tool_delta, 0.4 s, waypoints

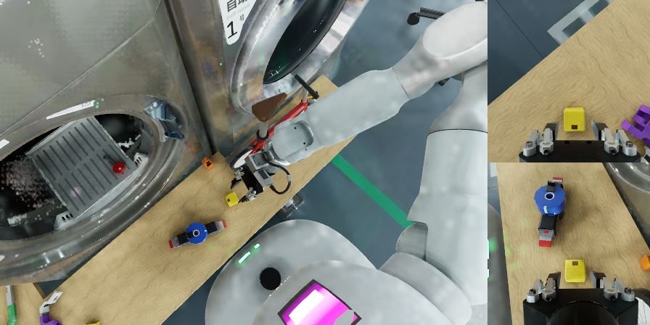R -22 879 183, -44 87 -23, -47 0 88, 49. L -436 874 -208, 0 100 0, -100 0 -7, 52. Camera 1180, 0 95 31, 100 0 0

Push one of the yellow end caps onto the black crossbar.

R498501510500500500501 L501500505500500500499
